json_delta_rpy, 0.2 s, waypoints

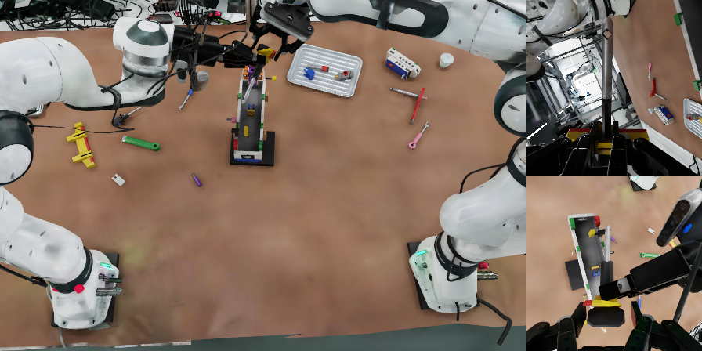R 458 -20 430, -9 41 -91, 31 88 37, 61. L 442 -6 410, -4 -96 -27, 38 24 -90, 20. Camera -271 20 1221, 43 -2 -90, -4 -100 0

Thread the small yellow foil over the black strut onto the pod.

{"right": {"position": {"x": 10.0, "y": -27.8, "z": 47.7}, "rotation": {"roll": -0.2, "pitch": -0.3, "yaw": -0.4}, "grip": 0.70}, "left": {"grip": 0.00}}
